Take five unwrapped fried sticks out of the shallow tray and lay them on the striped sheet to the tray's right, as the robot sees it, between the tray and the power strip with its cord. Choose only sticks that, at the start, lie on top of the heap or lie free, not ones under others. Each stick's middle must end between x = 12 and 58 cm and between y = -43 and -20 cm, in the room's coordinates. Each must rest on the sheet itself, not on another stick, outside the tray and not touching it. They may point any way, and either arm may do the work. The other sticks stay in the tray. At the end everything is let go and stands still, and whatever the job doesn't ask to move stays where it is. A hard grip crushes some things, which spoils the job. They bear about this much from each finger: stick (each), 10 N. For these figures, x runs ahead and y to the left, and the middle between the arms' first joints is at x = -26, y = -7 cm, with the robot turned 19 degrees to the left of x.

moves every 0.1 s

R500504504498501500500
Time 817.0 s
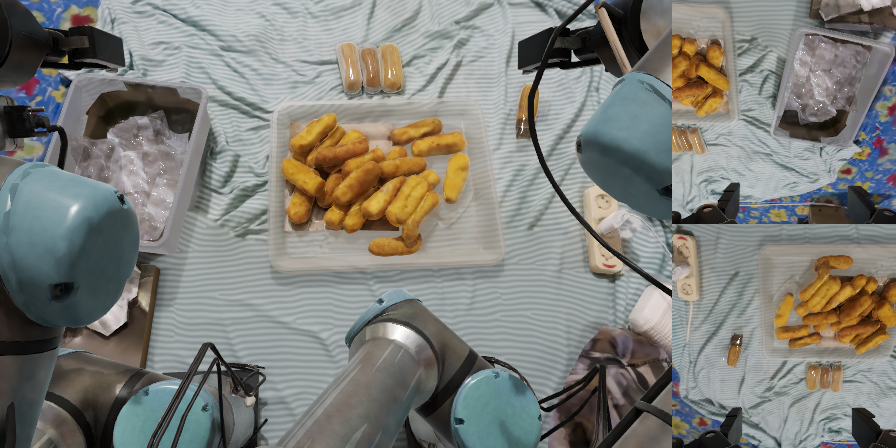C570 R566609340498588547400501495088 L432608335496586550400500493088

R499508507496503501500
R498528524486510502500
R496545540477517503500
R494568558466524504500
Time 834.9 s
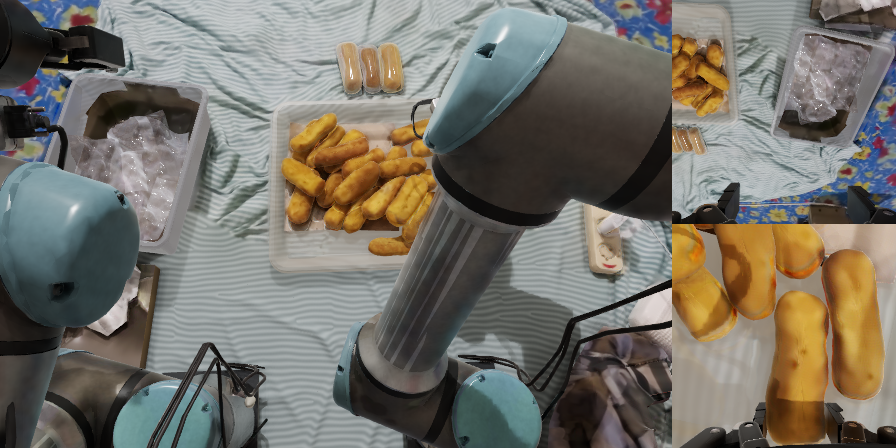C570 R570726380500600502473498596049 L432608335496586550400500493088

hold
hold
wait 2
R500500500500500500505
R500499500500500500505
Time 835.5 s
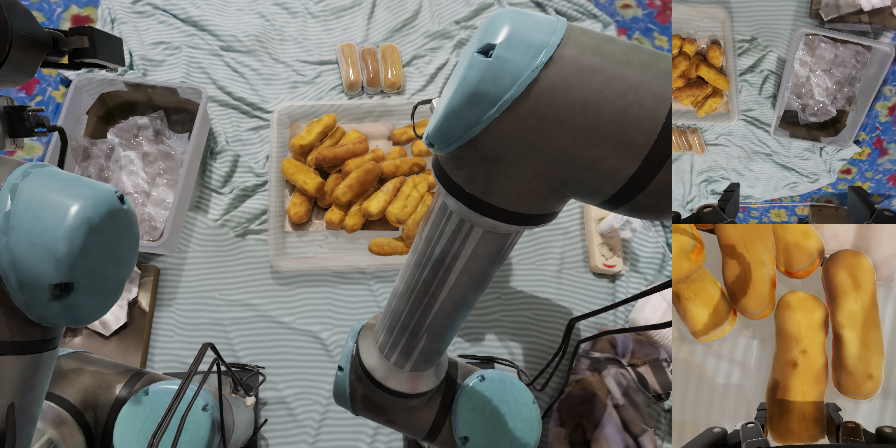C570 R570726380500600502473498596048 L432608335496586550400500493088

R500499500500500500510
R500500500500500500510
R500500501500500500507
R500500501500500500505
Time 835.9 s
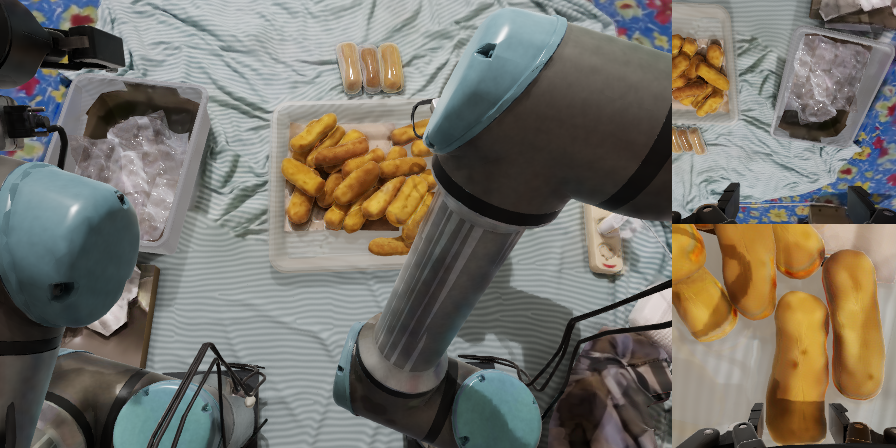C570 R570726380500600502473498596057 L432608335496586550400500493088

R500500501500500500492
R500500501500500500490
R500500501500500500490
R500500500500500500490
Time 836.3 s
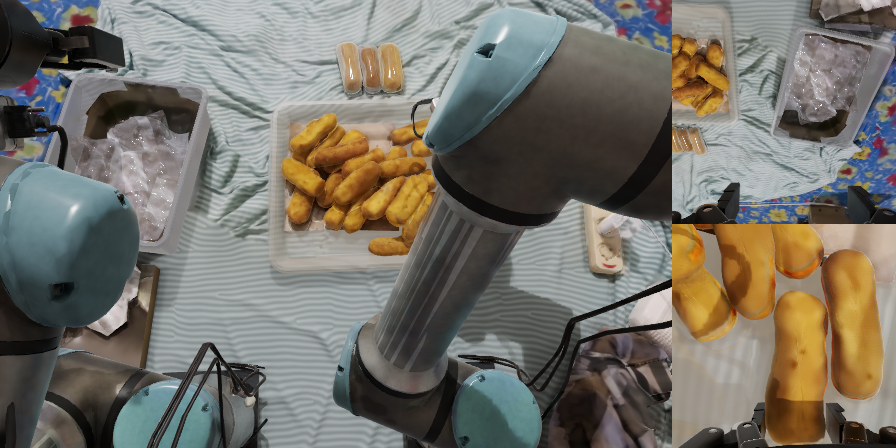C570 R570726381500600502473498596050 L432608335496586550400500493088

hold
hold
hold
hold
R500500500500500500511
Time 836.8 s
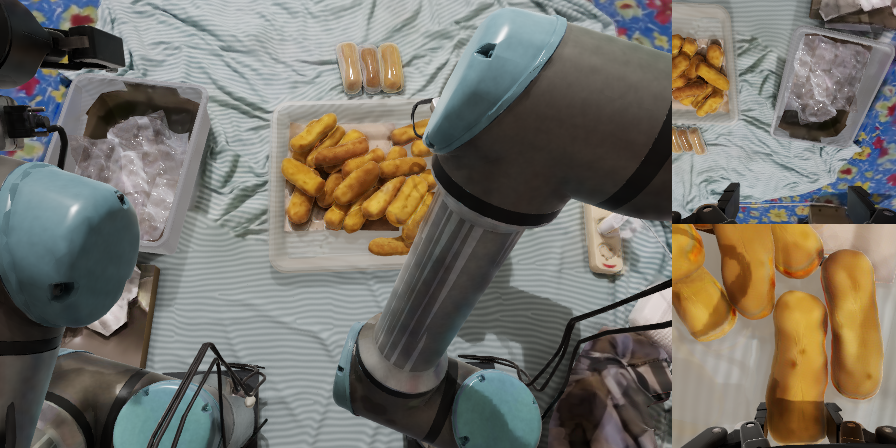C570 R570726381500600502473498596048 L432608335496586550400500493088

R500500500500500500511
R500500500500500500511
R500500500500500500511
R500500500500500500496
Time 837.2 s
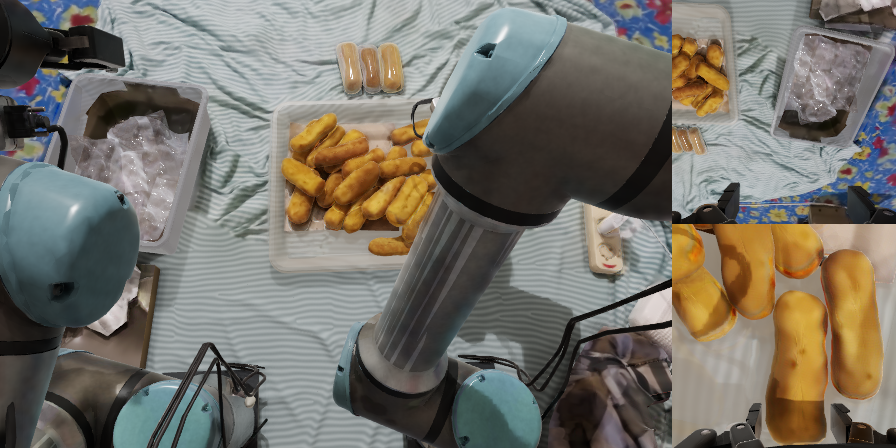C570 R570726381500600502473498596059 L432608335496586550400500493088

R500500500500500500494
R500500500500500500494
R500500500500500500494
R500500500500500500494
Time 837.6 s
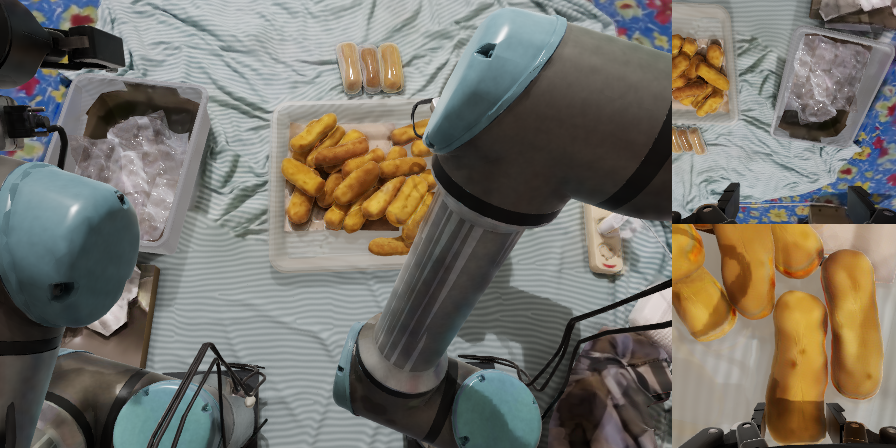C570 R570726381500600502473498596053 L432608335496586550400500493088

hold
R500500500500500500495
R500500500500500500495
hold
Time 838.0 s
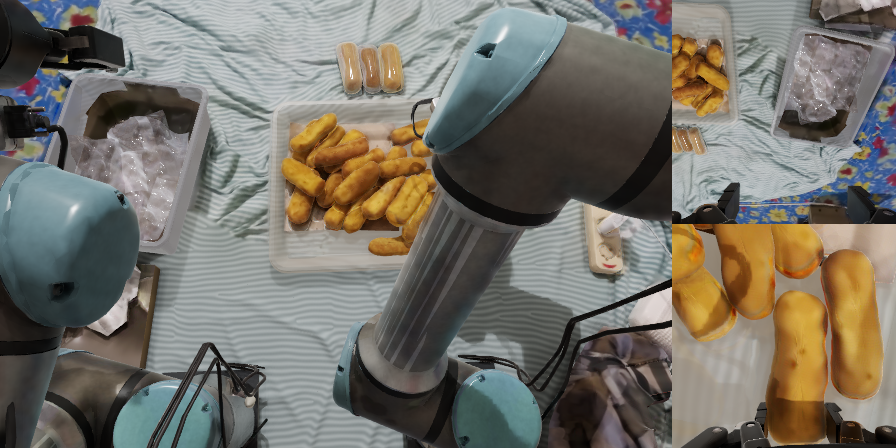C570 R570726381500600502473498596048 L432608335496586550400500493088

hold
hold
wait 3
R500500500500500500511
R500500500500500500511
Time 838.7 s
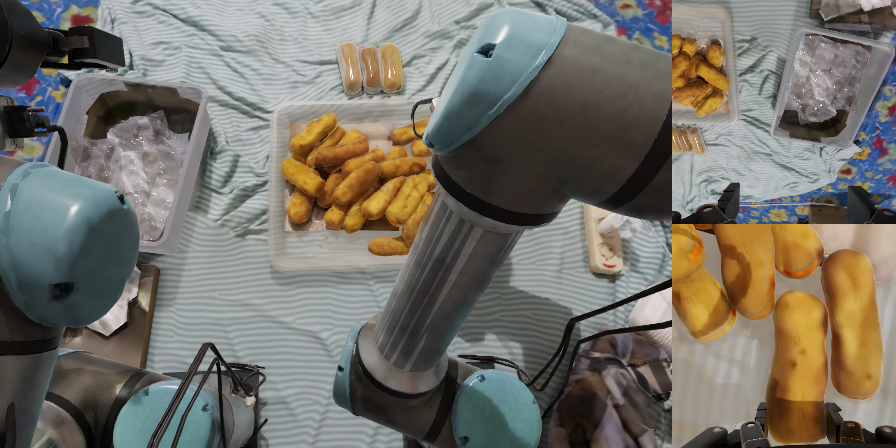C570 R570726381500600502473498596048 L432608335496586550400500493088

hold
hold
R500500500500500500493
R500500500500500500490
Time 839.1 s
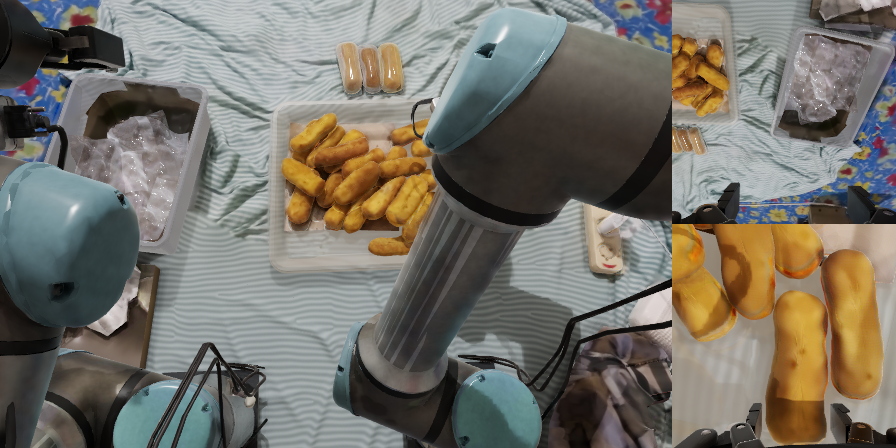C570 R570726381500600502473498596059 L432608335496586550400500493088

R500500500500500500490
R500500500500500500490
hold
hold
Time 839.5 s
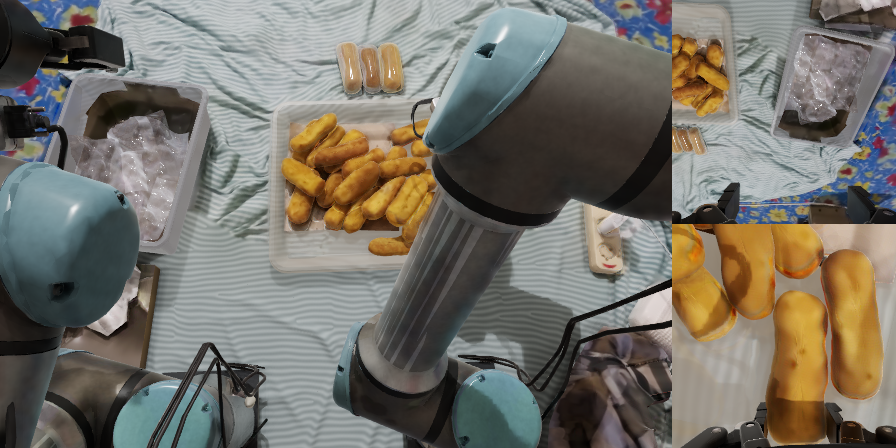C570 R570726381500600502473498596048 L432608335496586550400500493088

hold
R500500500500500500508
R500500500500500500508
R500500500500500500508
R500500500500500500508
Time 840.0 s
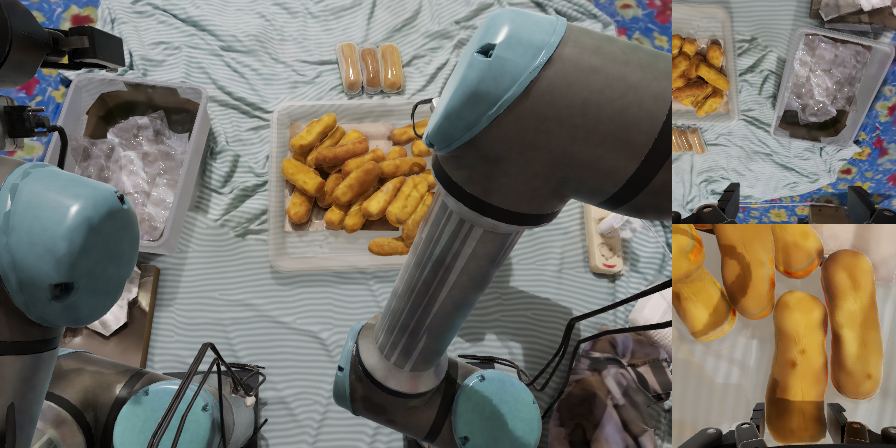C570 R570726381500600502473498596055 L432608335496586550400500493088

hold
hold
R500500500500500500491
R500500500500500500491
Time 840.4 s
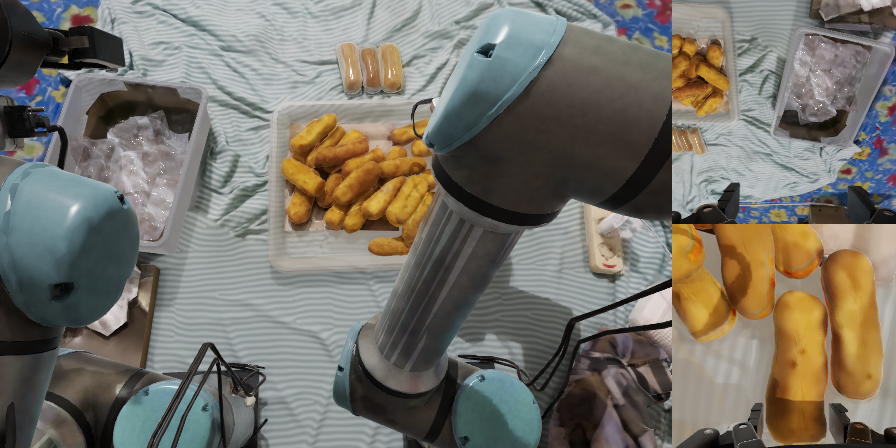C570 R570726381500600502473498596057 L432608335496586550400500493088

R500500500500500500491
hold
hold
hold
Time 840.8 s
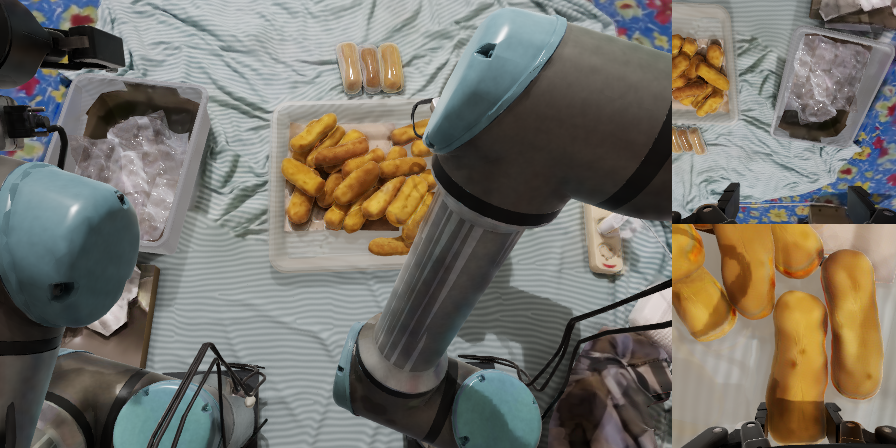C570 R570726381500600502473498596048 L432608335496586550400500493088

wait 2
R500500500500500500506
R500500500500500500506
R500500500500500500506
R500500500500500500506
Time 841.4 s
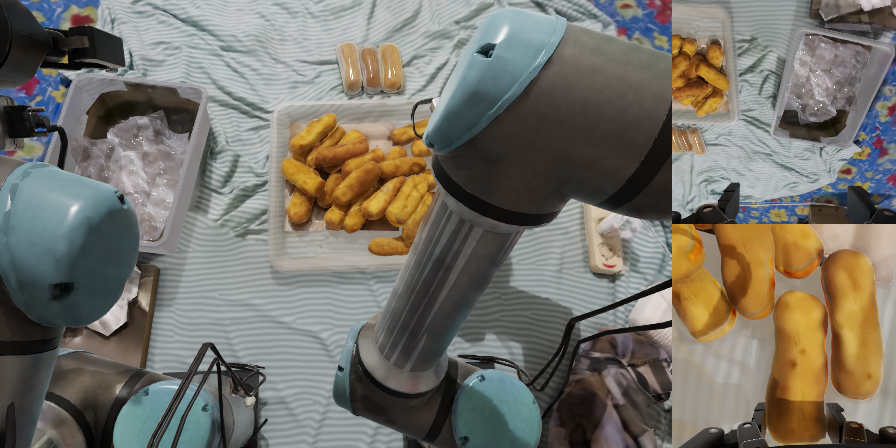C570 R570726381500600502473498596053 L432608335496586550400500493088

hold
hold
R500500500500500500506
R500500500500500500506
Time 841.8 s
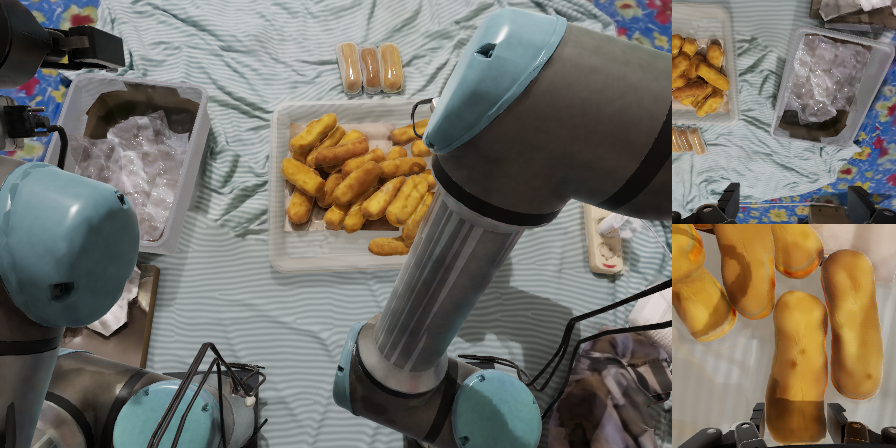C570 R570726381500600502473498596054 L432608335496586550400500493088

R500500500500500500506
R500500500500500500506
R500500500500500500505
hold
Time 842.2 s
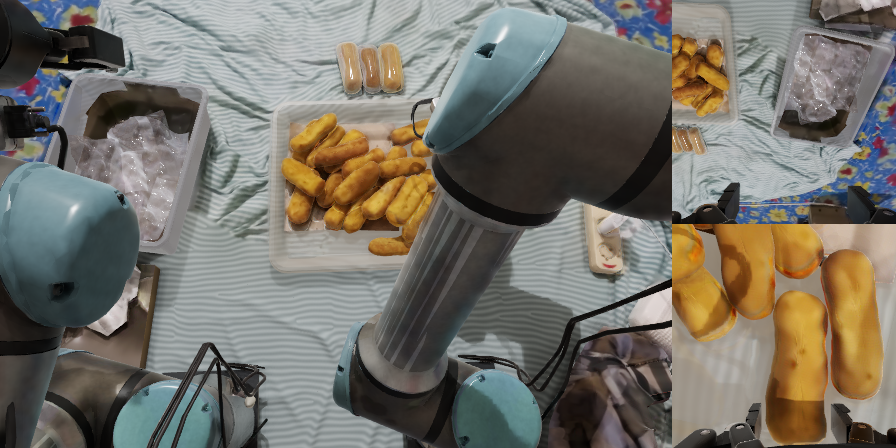C570 R570726381500600502473498596060 L432608335496586550400500493088

R500500500500500500488
R500500500500500500488
R500500500500500500486
R500500500500500500485
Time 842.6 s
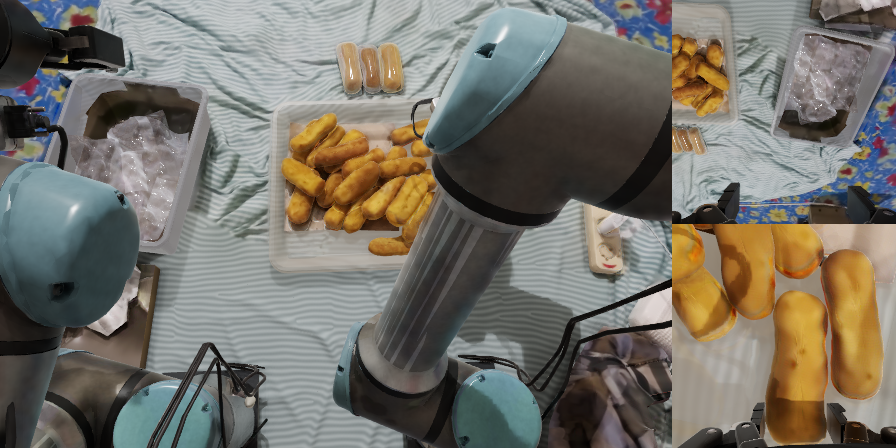C570 R570726381500600502473498596050 L432608335496586550400500493088

R500500500500500500495
hold
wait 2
R500500500500500500505
R500500500500500500505
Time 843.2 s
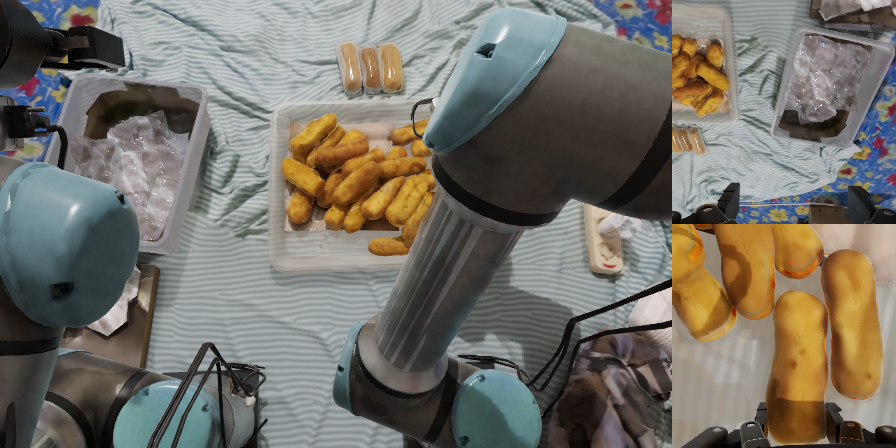C570 R570726381500600502473498596048 L432608335496586550400500493088

R500500500500500500511
R500500500500500500511
hold
hold
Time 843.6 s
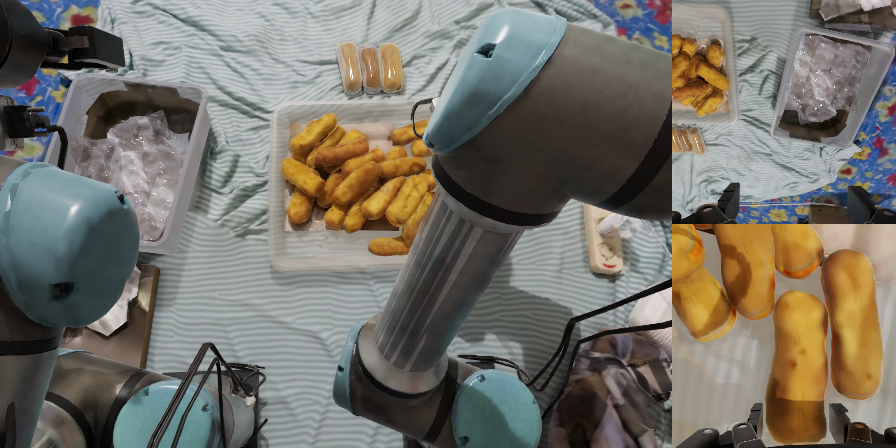C570 R570726381500600502473498596058 L432608335496586550400500493088

R500500500500500500496
R500500500500500500494
R500500500500500500489
R500500500500500500489
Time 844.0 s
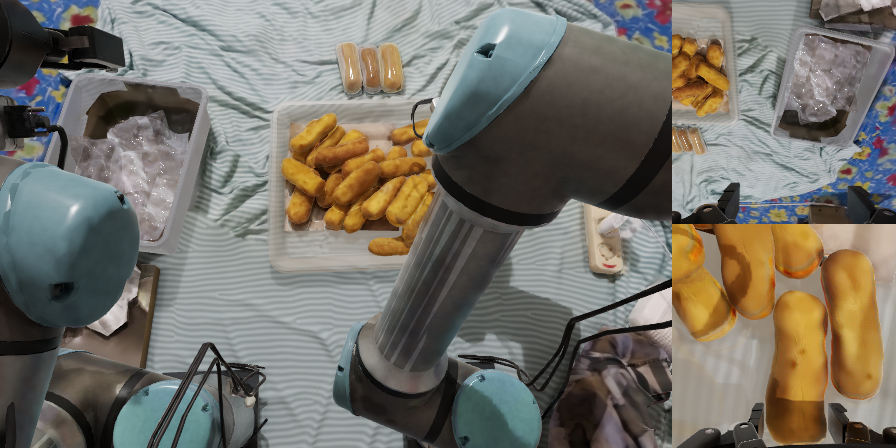C570 R570726381500600502473498596054 L432608335496586550400500493088

R500500500500500500493
R500500500500500500495
hold
hold
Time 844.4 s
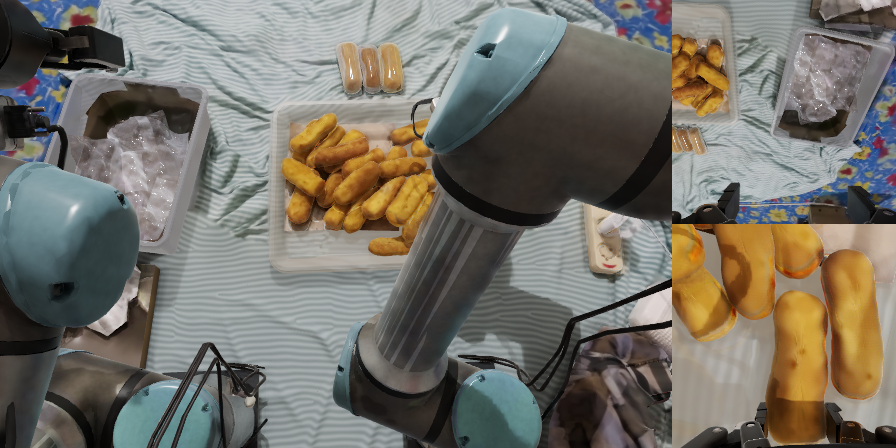C570 R570726381500600502473498596048 L432608335496586550400500493088

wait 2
R500500500500500500508
R500500500500500500508
R500500500500500500508
R500500500500500500508
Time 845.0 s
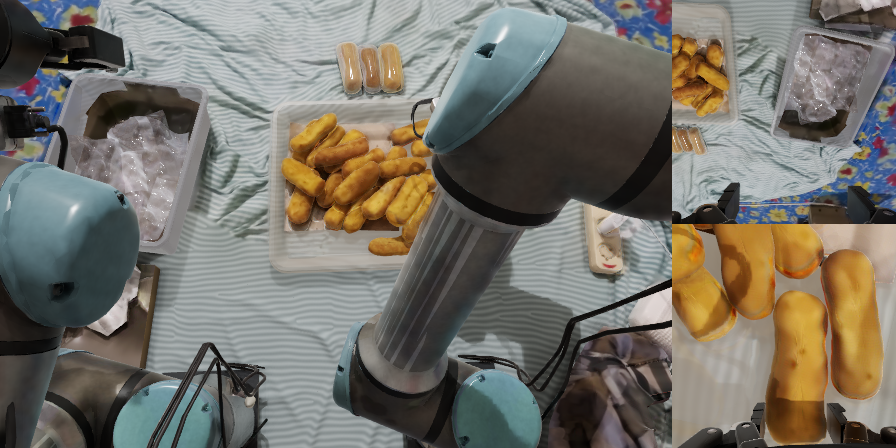C570 R570726381500600502473498596055 L432608335496586550400500493088

hold
hold
R500500500500500500491
R500500500500500500491
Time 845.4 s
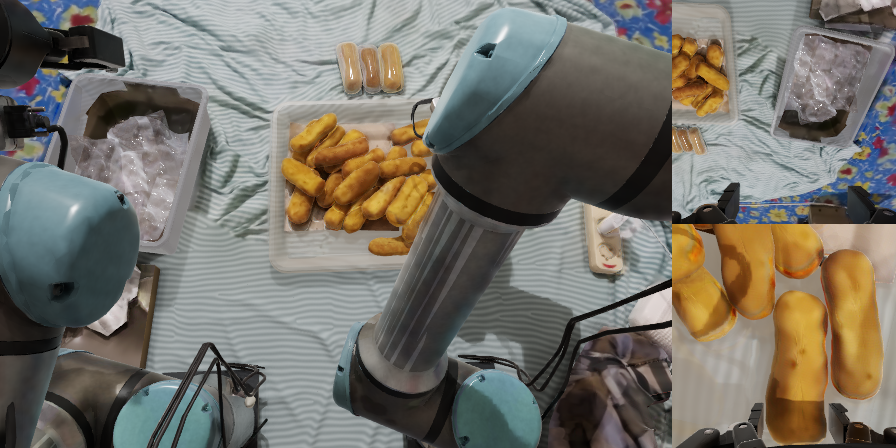C570 R570726381500600502473498596056 L432608335496586550400500493088

R500500500500500500491
hold
hold
hold
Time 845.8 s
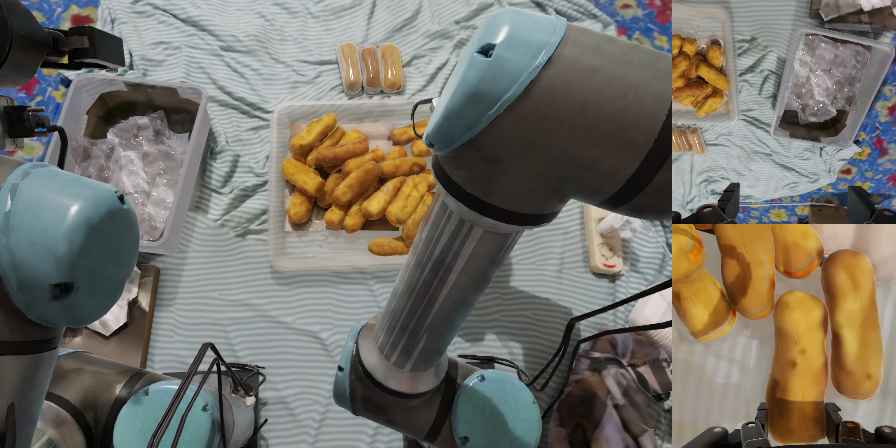C570 R570726381500600502473498596047 L432608335496586550400500493088

hold
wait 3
R500500500500500500512
R500500500500500500512
R500500500500500500508
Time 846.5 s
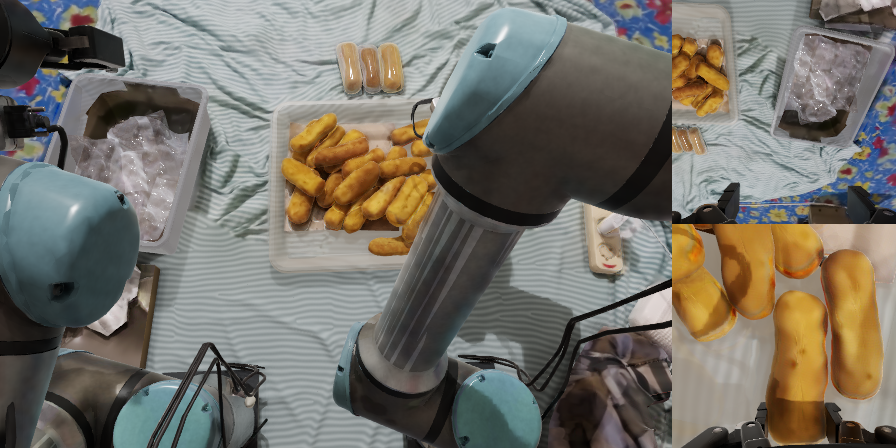C570 R570726381500600502473498596051 L432608335496586550400500493088

R500500500500500500508
R500500500500500500492
R500500500500500500488
R500500500500500500491
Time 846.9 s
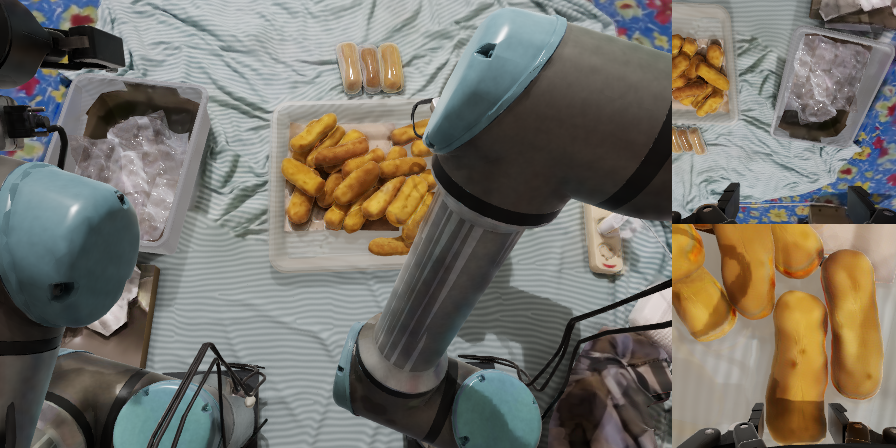C570 R570726381500600502473498596053 L432608335496586550400500493088

R500500500500500500492
hold
hold
hold
hold
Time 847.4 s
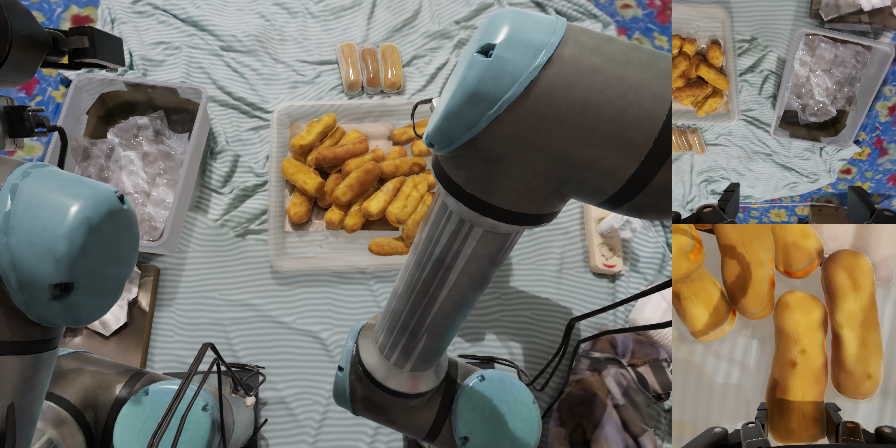C570 R570726381500600502473498596047 L432608335496586550400500493088

R500500500500500500512
R500500500500500500512
R500500500500500500505
R500500500500500500505
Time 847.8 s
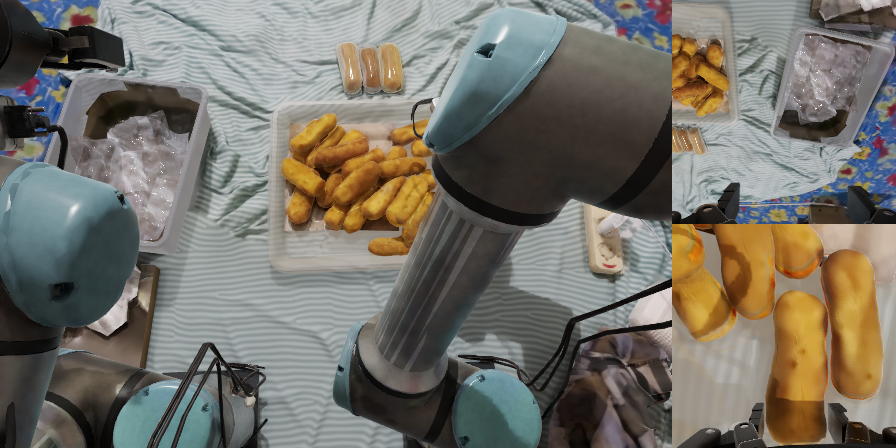C570 R570726381500600502473498596057 L432608335496586550400500493088

hold
R500500500500500500493
hold
hold
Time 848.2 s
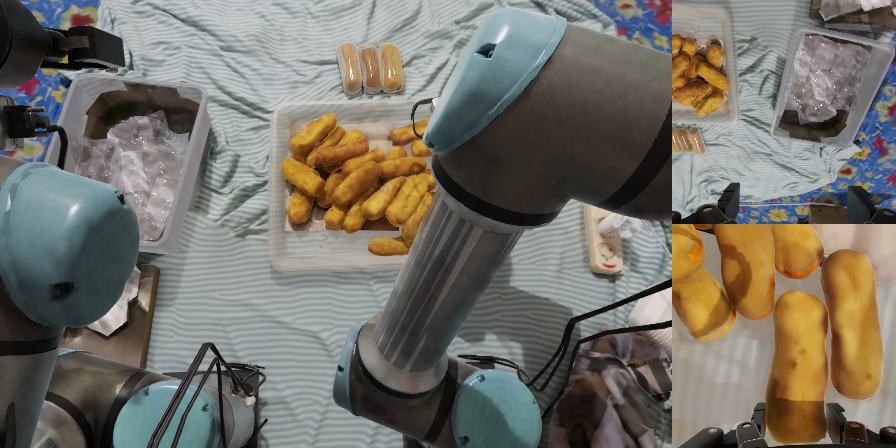C570 R570726381500600502473498596052 L432608335496586550400500493088

R500500500500500500495
R500500500500500500495
R500500500500500500495
hold
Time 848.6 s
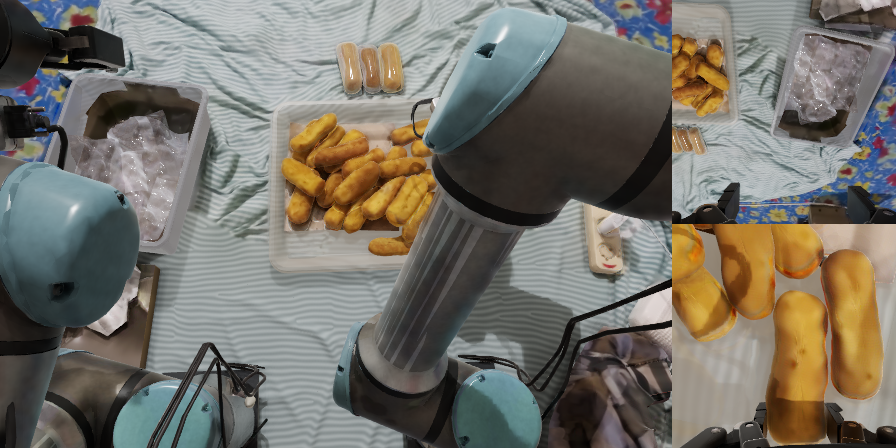C570 R570726381500600502473498596048 L432608335496586550400500493088

hold
hold
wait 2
R500500500500500500506
R500500500500500500506
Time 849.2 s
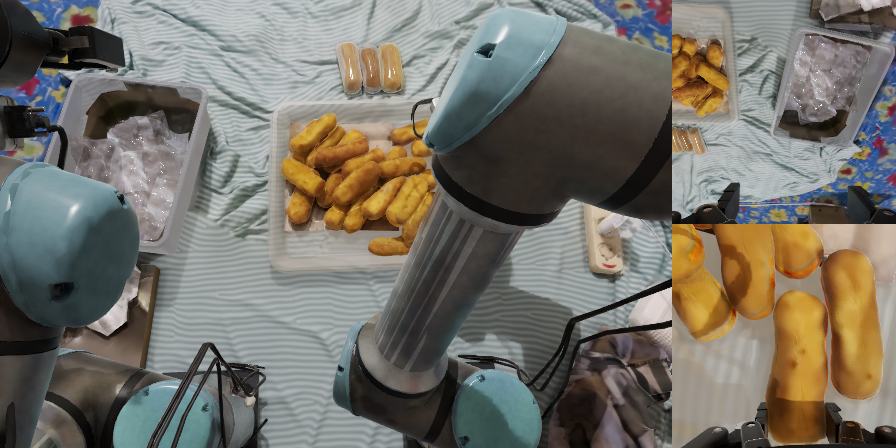C570 R570726381500600502473498596047 L432608335496586550400500493088

R500500500500500500510
R500500500500500500510
R500500500500500500507
R500500500500500500505
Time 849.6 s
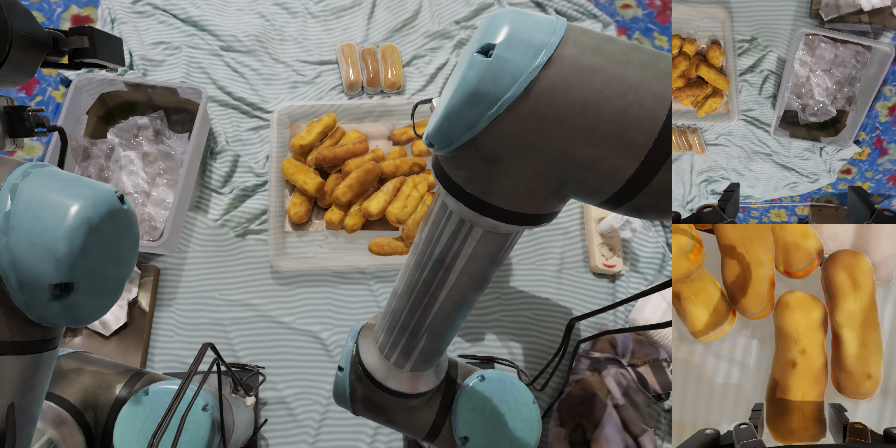C570 R570726381500600502473498596057 L432608335496586550400500493088

R500500500500500500491
R500500500500500500490
R500500500500500500490
R500500500500500500489
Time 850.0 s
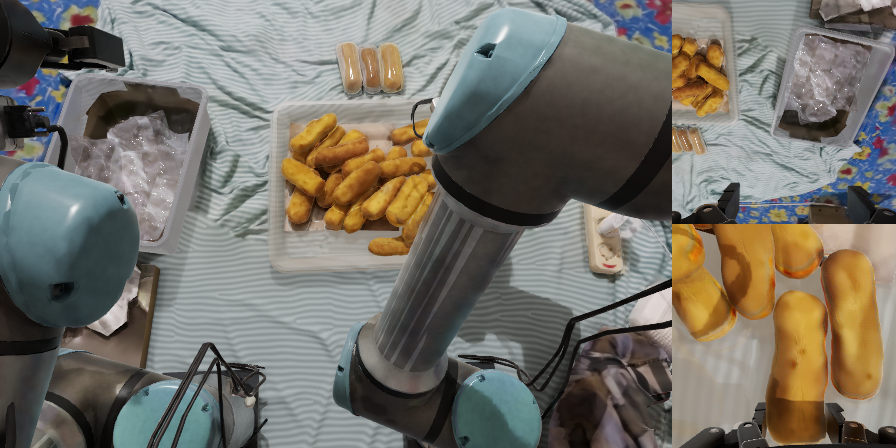C570 R570726381500600502473498596049 L432608335496586550400500493088

hold
hold
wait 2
R500500500500500500506
R500500500500500500506
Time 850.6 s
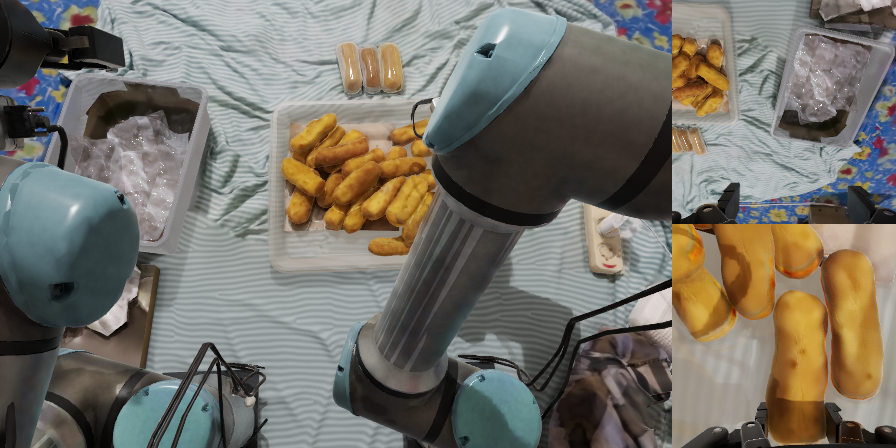C570 R570726381500600502473498596048 L432608335496586550400500493088

hold
hold
R500500500500500500496
R500500500500500500494
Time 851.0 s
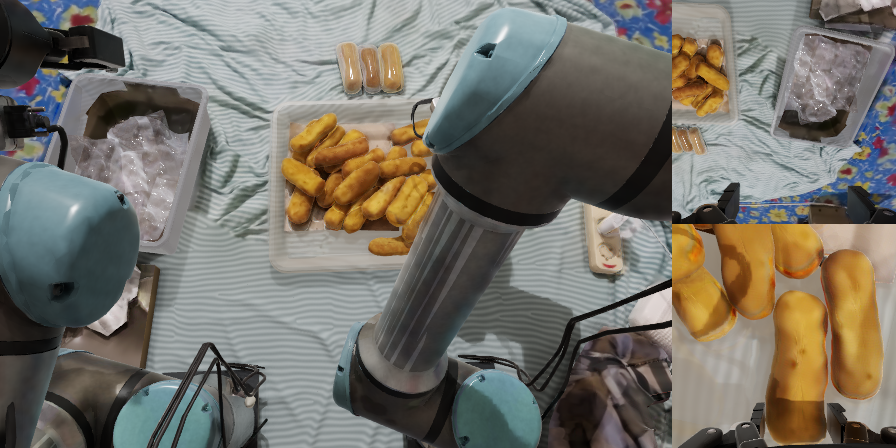C570 R570726381500600502473498596053 L432608335496586550400500493088

R500500500500500500494
R500500500500500500494
hold
hold
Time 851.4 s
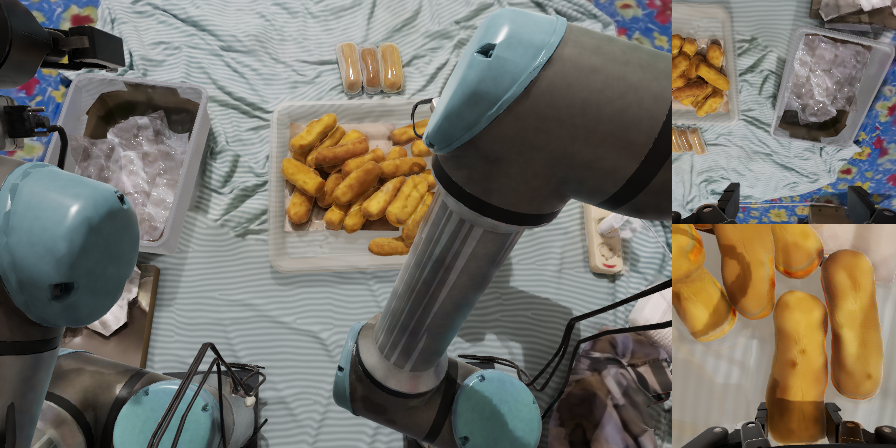C570 R570726381500600502473498596047 L432608335496586550400500493088

hold
R500500500500500500506
R500500500500500500506
R500500500500500500506
R500500500500500500506
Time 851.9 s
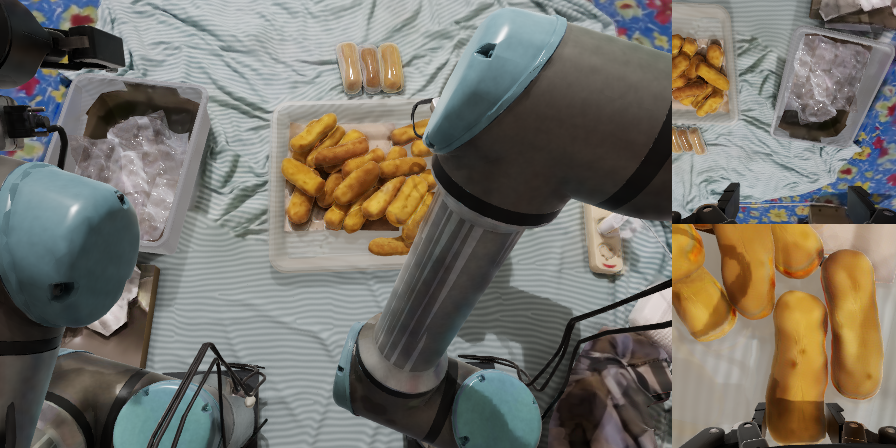C570 R570726381500600502473498596052 L432608335496586550400500493088

hold
hold
R500500500500500500506
R500500500500500500506
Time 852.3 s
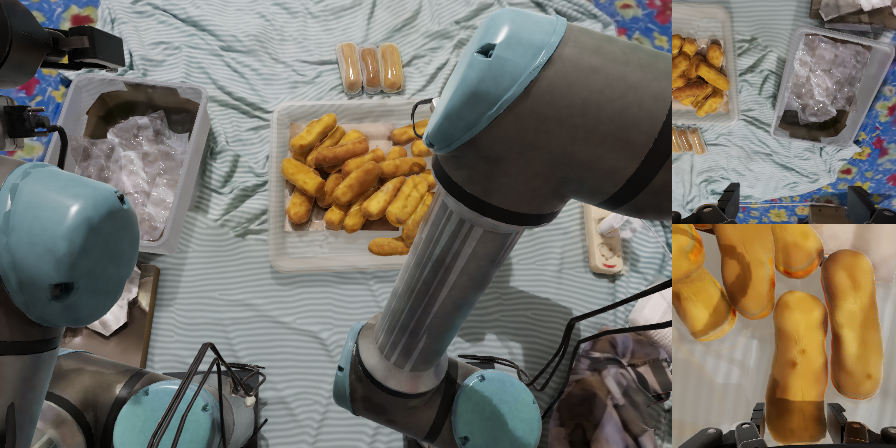C570 R570726381500600502473498596053 L432608335496586550400500493088

R500500500500500500506
R500500500500500500506
hold
hold
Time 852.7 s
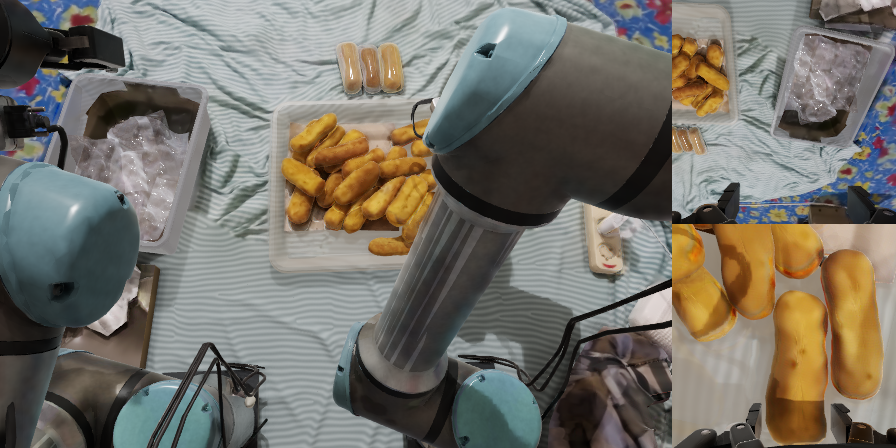C570 R570726381500600502473498596059 L432608335496586550400500493088

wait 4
R500500500500500500495
R500500500500500500495
R500500500500500500495
hold
